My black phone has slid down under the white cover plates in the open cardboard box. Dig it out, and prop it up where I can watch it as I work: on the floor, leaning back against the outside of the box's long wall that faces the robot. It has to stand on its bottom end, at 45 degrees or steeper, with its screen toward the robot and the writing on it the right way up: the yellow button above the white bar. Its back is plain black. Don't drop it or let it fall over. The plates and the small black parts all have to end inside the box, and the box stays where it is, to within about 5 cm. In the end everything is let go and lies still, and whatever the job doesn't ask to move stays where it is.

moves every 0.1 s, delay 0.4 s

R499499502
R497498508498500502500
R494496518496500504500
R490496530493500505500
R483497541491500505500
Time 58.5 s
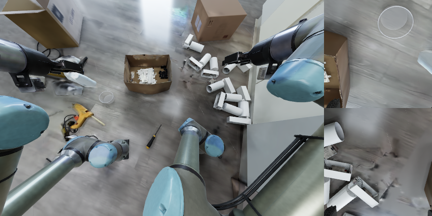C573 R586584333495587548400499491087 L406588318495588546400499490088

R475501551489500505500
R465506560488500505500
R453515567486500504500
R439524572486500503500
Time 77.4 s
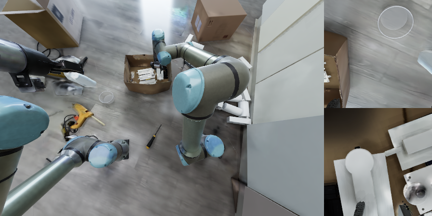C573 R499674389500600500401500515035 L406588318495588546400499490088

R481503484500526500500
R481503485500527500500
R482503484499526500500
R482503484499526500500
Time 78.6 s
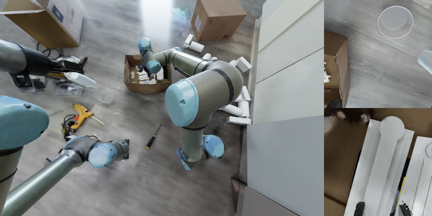C573 R480677374500600500454500589035 L406588318495588546400499490088

R496501496500505500500
R498501498
hold
hold
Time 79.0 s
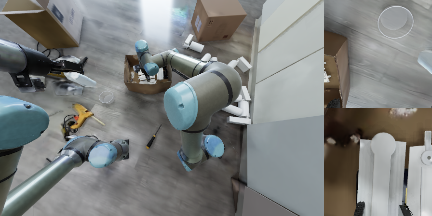C573 R476677370500600500473500596035 L406588318495588546400499490088

hold
hold
R500505499500500500494
R500510500500500500494
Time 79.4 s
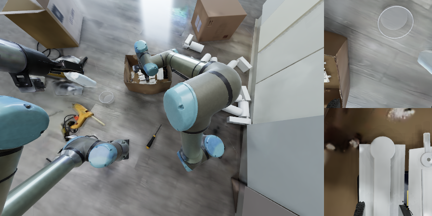C573 R476677370500600500475500597035 L406588318495588546400499490087

R500513500499500500494
R500514500
R500513500
R501512501
R501512500
R501512500
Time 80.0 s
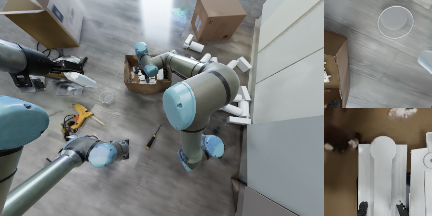C573 R475680369500600500475500597029 L406588318495588546400499490087

R501508500500500500470
R501504500500500500470
R501501500500500499471
R501498499500500499480
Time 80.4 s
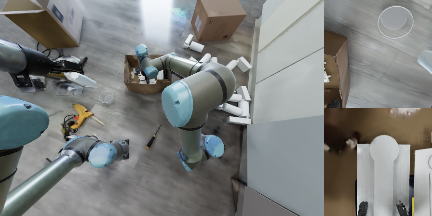C573 R475684369500600500475500597029 L406588318495588546400499490087

R501499500500500500480
R501499499500500500480
hold
hold
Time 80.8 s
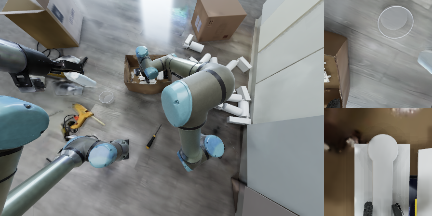C573 R476685369500600500475500597020 L406588318495588546400499490087

hold
hold
R500494501
R500489501
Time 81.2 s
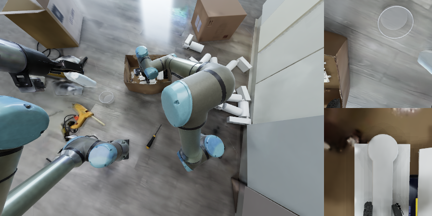C573 R476685369500600500475500597020 L406588318495588546400499490087

R500486500
R500486500
R500486500
R500486500
R500486500
R500486500
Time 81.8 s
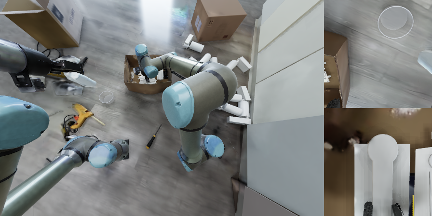C573 R476682369500600500475500597020 L406588318495588546400499490087

R500491500500481500490
R500496500500461500490
R500500500500446500490
R500500500500446500490
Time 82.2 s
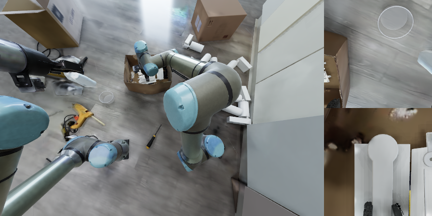C573 R476677369500600500475500597020 L406588318495588546400499490087

R500500500500447500490
R500500500500447500490
R500500500500447500490
R500500500500446500490
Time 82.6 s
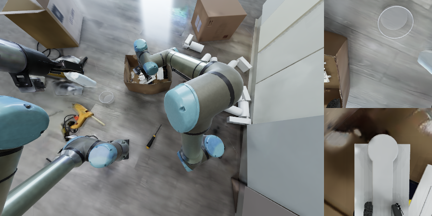C573 R476675369500600500433500575020 L406588318495588546400499490087

R500500499500466500490
R500500499500486500490
hold
hold
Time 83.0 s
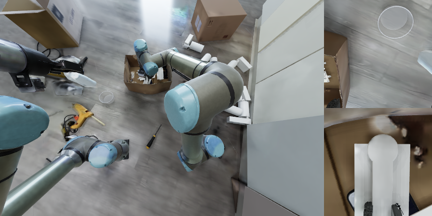C573 R476675369500600500401500516020 L406588318495588546400499490087

hold
R516499516
R553498548
R590497575
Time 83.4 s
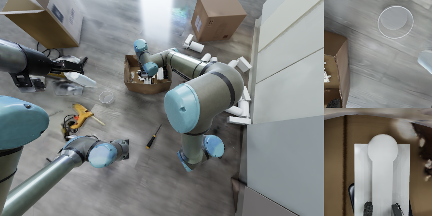C573 R476675369500600500400500495020 L406588318495588546400499490087

R588500566
R548501534
R513502509
hold
hold
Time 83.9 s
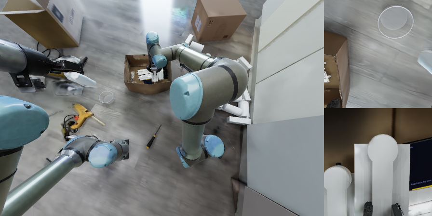C573 R496674387500600500400500495020 L406588318495588546400499490087

hold
hold
hold
hold
R500502500
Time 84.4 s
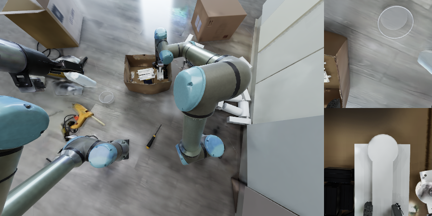C573 R503674392500600500400500495020 L406588318495588546400499490087

R500504500
R500504500
R501503499500500500518
R501501499500500500518
R500501499500500500518
R500500500500500500511
hold
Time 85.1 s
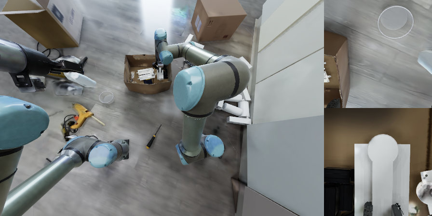C573 R503675392500600500400500495020 L406588318495588546400499490087

hold
hold
hold
hold
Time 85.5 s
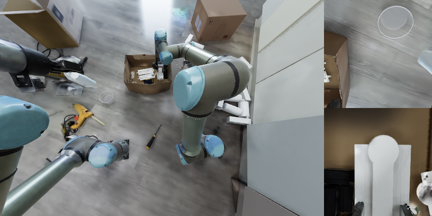C573 R503675392500600500400500495038 L406588318495588546400499490087

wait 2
R500495500
R500491500
R500487500
R500486501
R500490501500519500520
R500495501500538500520
R500498501500553500519
R500499500500552500506
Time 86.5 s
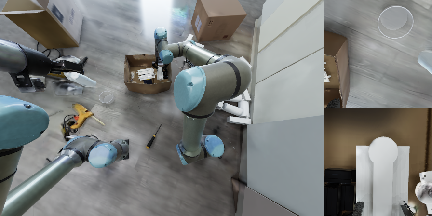C573 R503673392500600500400500495038 L406588318495588546400499490087

R500499500500552500500
R500500500500552500500
R500500501500553500500
R500500501500552500500
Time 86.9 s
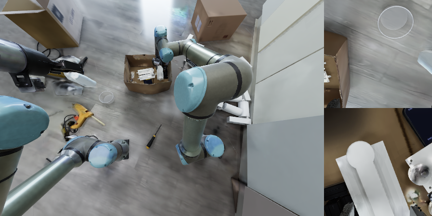C573 R503671392500600500409500540057 L406588318495588546400499490087

R501500501500533500500
R501500500500513500500
hold
hold
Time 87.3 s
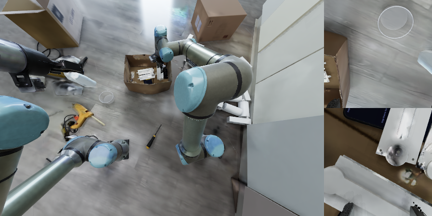C573 R503671392500600500454500589057 L406588318495588546400499490087

hold
hold
R473504497
R413513484
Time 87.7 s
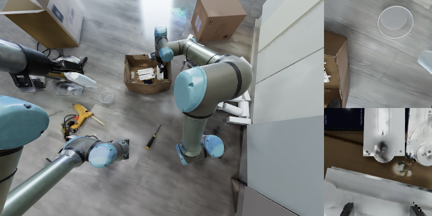C573 R503671392500600500472500596057 L406588318495588546400499490087

R358524466
R395519471
R430514475
R474505489
R479504491
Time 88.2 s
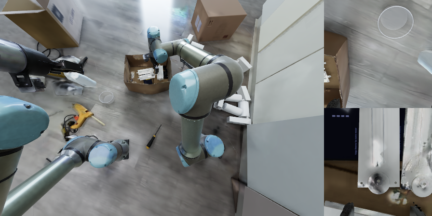C573 R485673389500600500472500596057 L406588318495588546400499490087

hold
hold
hold
hold
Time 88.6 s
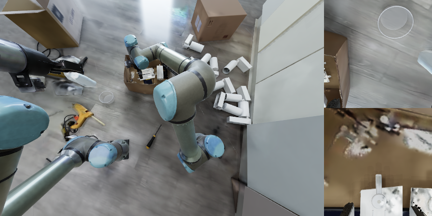C573 R460678380500600500472500596057 L406588318495588546400499490087

R499505500
R497509499
R497512499
R497511498
R498509499
R498508499
R498508499
R499508499
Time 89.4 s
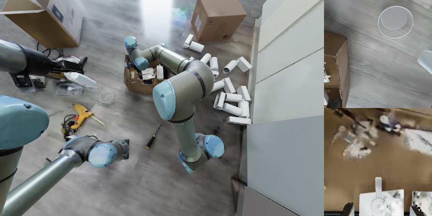C573 R460681380500600500472500596057 L406588318495588546400499490087

R499508499
R499507499
R499505499500500500460
R499502499500500500460
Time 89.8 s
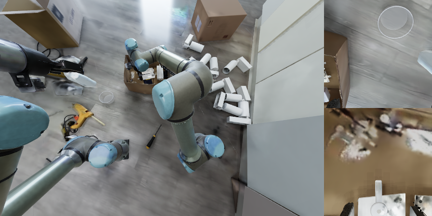C573 R459683380500600500472500596057 L406588318495588546400499490087

R499501499500500500460
R500500500500500500460
R500500500500500500475
R500500500500500500482
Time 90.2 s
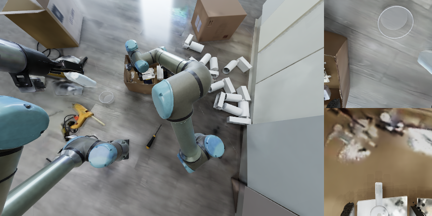C573 R459685380500600500472500596049 L406588318495588546400499490087

R500499499500500500494
hold
hold
hold
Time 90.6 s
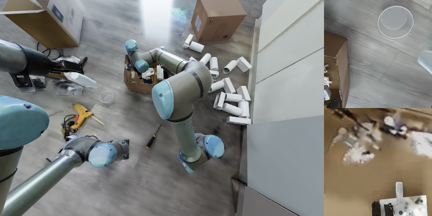C573 R459685380500600500472500596003 L406588318495588546400499490087

hold
R500494501
R500489501
R502487505500500500540
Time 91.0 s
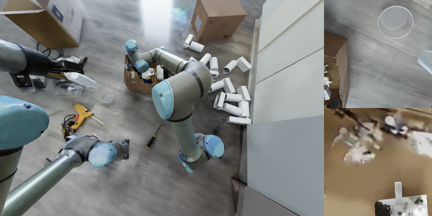C573 R459685380500600500472500596000 L406588318495588546400499490087

R503488508500500500540
R505489511500500500540
R505490511500500500540
R506491512500500500535
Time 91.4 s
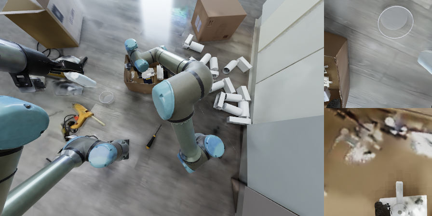C573 R459683380500600500472500596000 L406588318495588546400499490087

R505492512500500499522
R503496507500500499509
R502500503
hold
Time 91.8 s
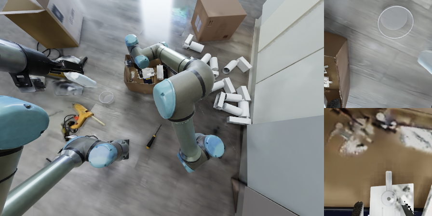C573 R461678383500600500472500596046 L406588318495588546400499490087

hold
hold
hold
R497503500500500500494
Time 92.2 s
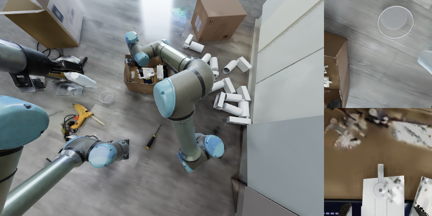C573 R461677385500600500472500596061 L406588318495588546400499490087

R493506499500500500494
R490509498500500500494
R489509497
R490508497
R490508497
R490508498
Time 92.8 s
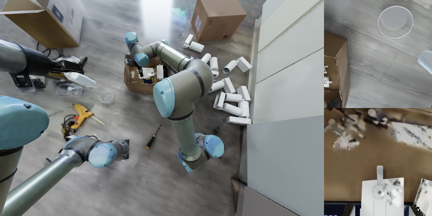C573 R460678385500600500472500596055 L406588318495588546400499490087

R490509498
R493508498
R496509498
R498509499
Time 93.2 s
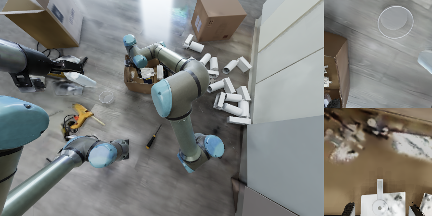C573 R457681384500600500472500596055 L406588318495588546400499490087

R499510499
R499509499
R499510499
R499507499500500500460
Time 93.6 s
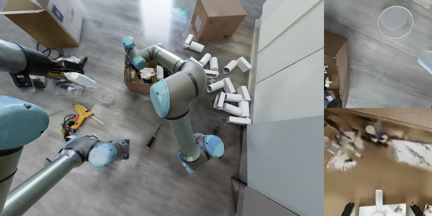C573 R455684384500600500472500596055 L406588318495588546400499490087

R499504499500500500460
R499501499500500500460
R500499498500500500460
R501501498499500500466
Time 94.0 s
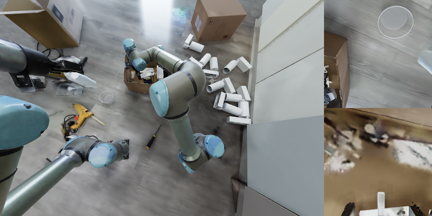C573 R455687384500600500472500596055 L406588318495588546400499490087

R501499497499500500467
R500500497499500500468
R500500497
R500502498500500499472
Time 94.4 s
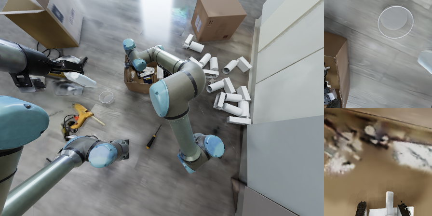C573 R455686384500600500472500596032 L406588318495588546400499490087

R500502498500500500472
R500502498500500500473
R500502498
R500502498
